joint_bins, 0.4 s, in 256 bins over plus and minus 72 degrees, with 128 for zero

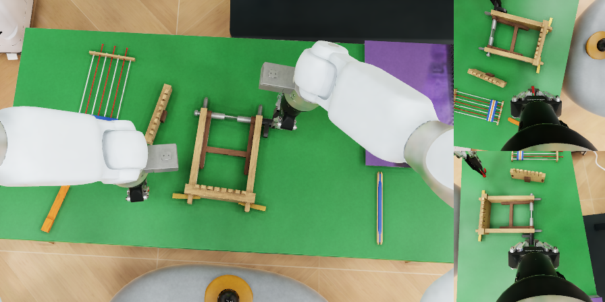R joints 20 75 -101 58 57 -22 -41, 562 -70 276, -1 20 -98, 100 -6 -2, 16. L joints -43 -67 127 -101 -81 28 9, 393 189 290, 0 0 -100, -98 -19 0, 9. Camera 172 -2 1461, 26 2 -97, 9 -100 0

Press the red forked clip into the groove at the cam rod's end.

128 128 128 128 128 128 128 0 123 117 141 127 174 100 142 0
